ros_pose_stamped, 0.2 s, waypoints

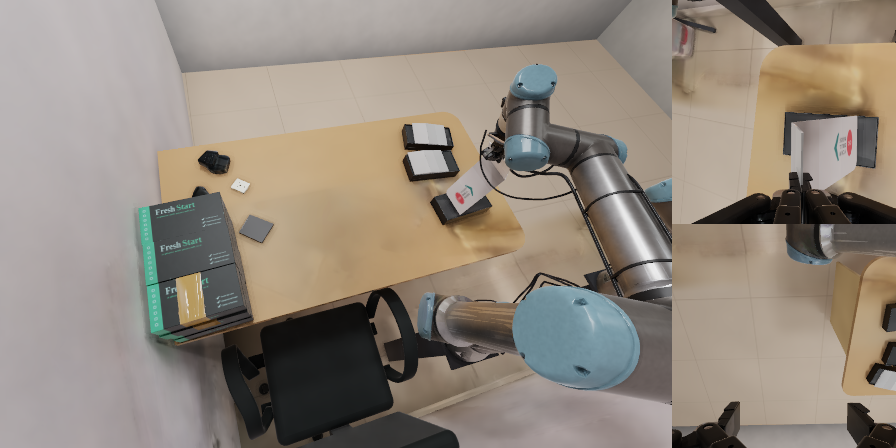R 262 -358 578, 49 0 -87, 0 100 0, 87. L 429 160 302, 5 -41 -91, -15 90 -41, 3. Camera 30 834 949, 39 -22 -89, -25 -96 12
right_pose: {position: {x: 0.2617, y: -0.3584, z: 0.5783}, orientation: {x: 0.002, y: 0.968, z: 0.000, w: 0.252}}
right_gripper: {position: 0.0875}
left_pose: {position: {x: 0.4286, y: 0.1597, z: 0.3023}, orientation: {x: -0.078, y: 0.975, z: -0.210, w: 0.011}}
left_gripper: {position: 0.0026}

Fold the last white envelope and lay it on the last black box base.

right_gripper: {position: 0.0876}
left_pose: {position: {x: 0.4237, y: 0.1538, z: 0.3023}, orientation: {x: -0.056, y: 0.975, z: -0.216, w: 0.013}}
left_gripper: {position: 0.0000}
